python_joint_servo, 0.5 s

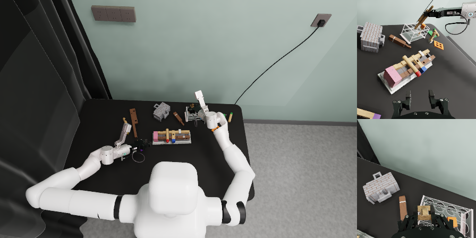R joints 52 27 -45 -77 53 46 -5, 669 -104 189, 74 38 -55, 45 -89 -1, 22. L joints -72 84 101 -119 -93 7 -8, 409 164 169, 55 -70 -45, -55 -72 43, 36. Camera -137 -11 1309, 53 0 -85, 3 -100 3
right.servo_j([0.912, 0.477, -0.781, -1.340, 0.925, 0.794, -0.090])
right.gripper.move(0.022)
left.servo_j([-1.265, 1.460, 1.766, -2.081, -1.629, 0.118, -0.147])
left.gripper.move(0.036)

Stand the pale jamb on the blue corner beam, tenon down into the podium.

right.servo_j([0.874, 0.629, -0.799, -1.454, 0.926, 0.662, 0.180])
right.gripper.move(0.000)
left.servo_j([-1.245, 1.361, 1.765, -2.070, -1.816, 0.127, -0.231])
left.gripper.move(0.037)
